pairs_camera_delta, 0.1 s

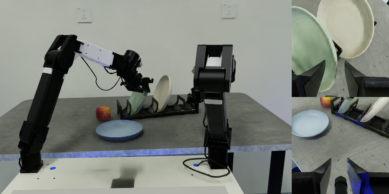R 175 16 1088, -56 47 68, 68 -21 70, 25. L -3 -27 1312, 50 47 73, 83 -3 -55, 35. Camera 467, -3 -96 -27

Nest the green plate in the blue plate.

R: position x=+0 y=+0 z=+0 rotation rx=+0.0 ry=+0.0 rz=+0.1 grip=+1 | L: position x=+2 y=-1 z=+0 rotation rx=+0.3 ry=-0.1 rz=-0.3 grip=-1
